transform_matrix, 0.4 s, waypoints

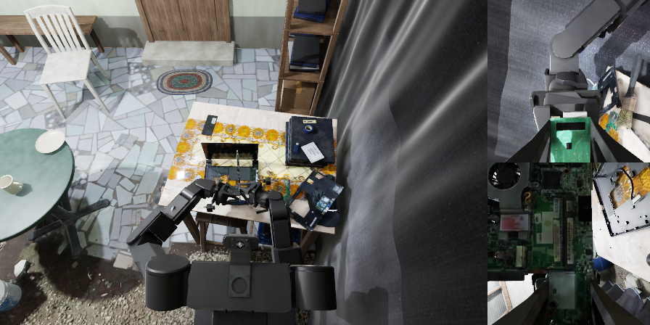R 424 23 142, 42 89 -20, -29 -8 -95, 36. L 377 32 156, -26 -96 8, -30 1 -95, 36. Camera -105 -28 1265, 51 3 -86, 4 -100 -2
right matrix: 0.860 -0.289 0.420 0.424 -0.458 -0.077 0.885 0.023 -0.224 -0.954 -0.199 0.142; gripper: 0.036
left matrix: -0.918 -0.299 -0.262 0.377 0.272 0.007 -0.962 0.032 0.290 -0.954 0.075 0.156; gripper: 0.036

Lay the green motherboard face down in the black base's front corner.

right matrix: 0.861 -0.287 0.420 0.424 -0.458 -0.077 0.886 0.023 -0.222 -0.955 -0.198 0.142; gripper: 0.070
left matrix: -0.914 -0.309 -0.263 0.377 0.272 0.012 -0.962 0.032 0.300 -0.951 0.073 0.155; gripper: 0.000
